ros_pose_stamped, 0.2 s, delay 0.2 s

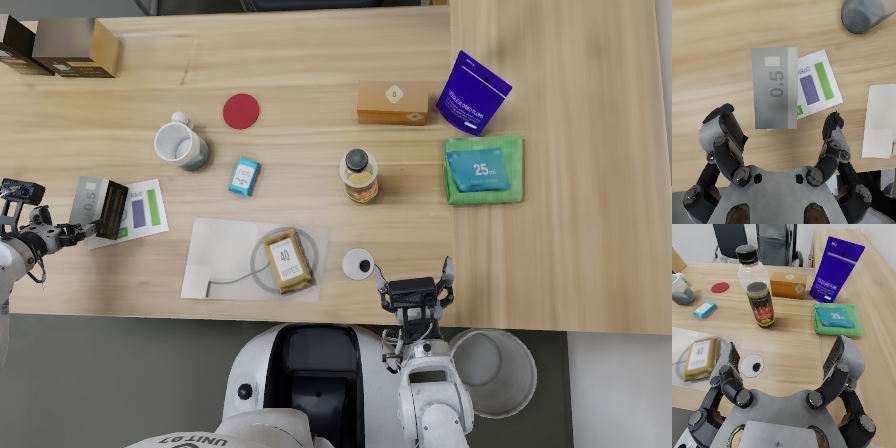R 352 -255 190, 95 11 -30, 12 -99 1, 120. L 436 449 119, 57 -7 -82, -14 -99 0, 108. Camera 305 -200 936, 14 10 -98, 1 -99 -10
right_pose: {position: {x: 0.3521, y: -0.2549, z: 0.1899}, orientation: {x: -0.805, y: -0.051, z: -0.591, w: 0.032}}
right_gripper: {position: 0.1202}
left_pose: {position: {x: 0.4363, y: 0.4486, z: 0.1187}, orientation: {x: 0.952, y: -0.066, z: 0.299, w: 0.019}}
left_gripper: {position: 0.1081}

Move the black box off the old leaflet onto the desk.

left_pose: {position: {x: 0.4359, y: 0.4622, z: 0.1143}, orientation: {x: 0.952, y: -0.058, z: 0.300, w: 0.021}}
left_gripper: {position: 0.1093}
